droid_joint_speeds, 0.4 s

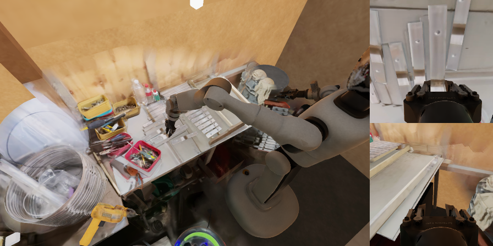R joints -59 -12 -31 127 73 15 15, 385 -319 150, 77 28 -57, 34 -94 1, 45. L joints -38 -55 144 -60 -47 3 46, 529 559 63, -1 27 -96, -100 -3 0, 33. Camera -75 755 1079, 51 -28 -81, -49 -87 -1

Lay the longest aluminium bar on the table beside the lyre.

[0.00, 0.00, 0.00, 0.00, 0.00, 0.00, 0.00, 0.55, 0.00, 0.05, -0.08, 0.00, 0.09, 0.03, 0.04, 1.00]
